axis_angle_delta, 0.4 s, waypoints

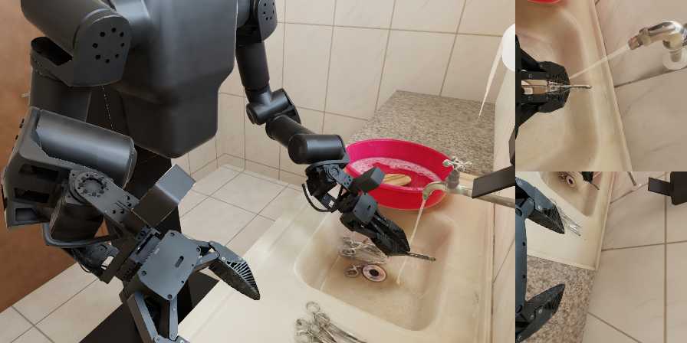R 372 -335 306, 77 22 -60, 25 -97 -2, 95. L 493 147 121, 83 8 -55, -7 -97 -25, 10. Camera 496 -549 675, -44 75 -49, 86 50 0

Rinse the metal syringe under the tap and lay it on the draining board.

left position: -4.0 -4.8 1.3; rotation: 0.04 0.25 -0.97 13.2; gripper: 0.0
